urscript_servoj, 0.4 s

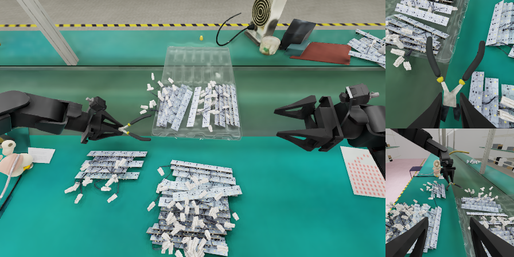R joints -5 38 5 -99 -63 71 33, 418 -163 225, 13 98 -13, 99 -13 1, 56. L joints 43 -62 -72 85 40 -48 -5, 478 263 85, 15 -71 -69, -98 -20 0, 23. Torso joints 59. Base. Camera 217 26 544, 50 1 -87, 1 -100 -1
servoj([-0.0818, 0.6662, 0.0872, -1.7252, -1.0954, 1.2461, 0.5751]) # right
rq_move(113) # right
servoj([0.7584, -1.0894, -1.2484, 1.4842, 0.6957, -0.8373, -0.0808]) # left
rq_move(195) # left
set_torso([0.059])
set_base([0.000, 0.000, 0.0000])

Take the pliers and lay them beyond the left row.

servoj([0.0200, 0.6662, -0.0152, -1.7252, -1.1140, 1.2837, 0.4476]) # right
rq_move(111) # right
servoj([0.7099, -1.1505, -1.2402, 1.3198, 0.6138, -0.8526, 0.0997]) # left
rq_move(255) # left
set_base([0.000, 0.000, 0.0003])
